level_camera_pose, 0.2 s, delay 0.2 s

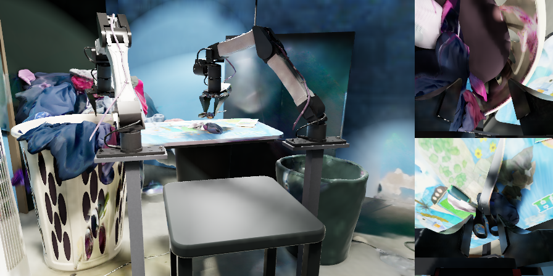R 15 211 1328, 2 99 16, 86 7 -50, 44. L -427 205 1298, -17 95 26, 85 0 52, 86. Camera 286, 0 24 97, 100 0 0
R504553582502599516586507450044 L393551574483595526585500552086

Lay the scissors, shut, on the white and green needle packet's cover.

R516552590499598517593507463000 L409547574484594530587499550087
